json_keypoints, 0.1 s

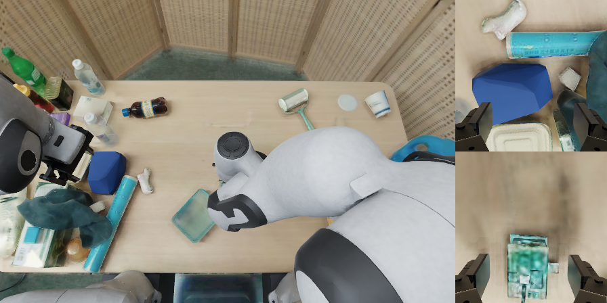R 338 -49 32, 1 -1 -100, -99 13 -1, 61. L 325 333 245, -1 1 -100, -95 30 1, 63. Camera 114 -36 884, 36 0 -93, 1 -100 0
{"right": {"points": [336.4, -47.7, 152.3, 378.3, -53.7, 32.9, 297.9, -43.4, 31.7]}, "left": {"points": [326.0, 332.1, 365.4, 285.0, 345.5, 246.0, 364.5, 320.1, 244.9]}}

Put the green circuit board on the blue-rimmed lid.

{"right": {"points": [339.6, -45.3, 146.5, 380.4, -50.6, 26.7, 300.0, -40.3, 26.3]}, "left": {"points": [326.1, 332.2, 365.6, 285.1, 345.5, 246.1, 364.5, 320.1, 245.2]}}
